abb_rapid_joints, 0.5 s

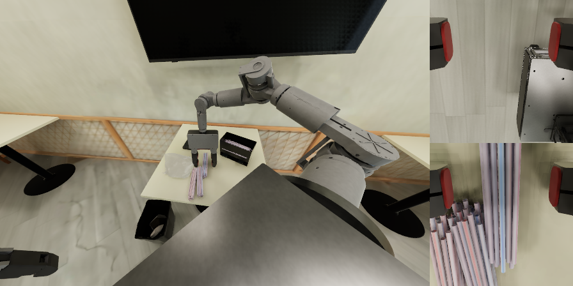R joints 10 85 -40 -41 128 73 64, 591 -318 27, 0 0 -100, -62 -78 -1, 106. L joints -149 -63 125 -110 -74 133 -66, 458 420 173, -1 -3 -100, 0 -100 3, 106. Torso joints 504. Base. Head -38 42. Camera 121 -35 717, 58 -46 -67, -62 -78 0
T_ROB_R: MoveAbsJ [9.7,84.7,-40.5,-40.6,127.9,73.1,63.9], vmax, fine, tool0;
T_ROB_R: g_MoveTo 106.0;
T_ROB_L: MoveAbsJ [-149.3,-62.6,124.9,-110.1,-73.5,132.6,-65.5], vmax, fine, tool0;
T_ROB_L: g_MoveTo 106.0;
Set_torso [504.4];
Set_base [0.0,0.0,0.0];
Set_head [-37.9,42.0];

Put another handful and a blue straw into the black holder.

T_ROB_R: MoveAbsJ [8.9,84.7,-40.5,-40.5,127.7,72.6,63.9], vmax, fine, tool0;
T_ROB_R: g_MoveTo 10.2;
Set_head [-37.8,41.9];
